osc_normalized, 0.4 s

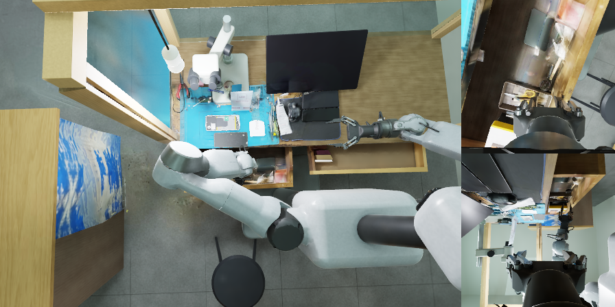R 308 -41 184, 0 99 -17, -100 0 0, 89. L 139 329 -72, -16 3 -99, -93 -34 14, 42. Camera 144 357 1164, 10 0 -100, -3 -100 0

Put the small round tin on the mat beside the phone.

[0.000, 0.000, 0.000, 0.000, 0.000, 0.000, -0.99, 0.014, -0.083, -0.134, 0.318, 0.082, 0.197, 0.04]
